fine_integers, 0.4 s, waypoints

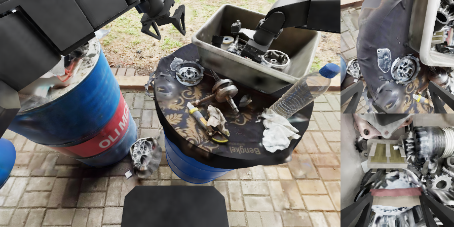R 681 -262 53, 6 9 -99, 83 -55 0, 71. L 712 26 138, 7 -48 -87, -39 -82 42, 100. Base. Camera 219 25 448, 50 0 -87, 0 -100 0
68076,-26203,5288,-27214,-14613,-1507,7098,71155,2625,13755,26031,-5009,2277,9957,0,0,0

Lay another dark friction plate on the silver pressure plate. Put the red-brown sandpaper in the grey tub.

67876,-26203,5088,-27195,-14623,-1444,6107,71352,3426,13755,26135,-4894,2312,10000,0,0,-1
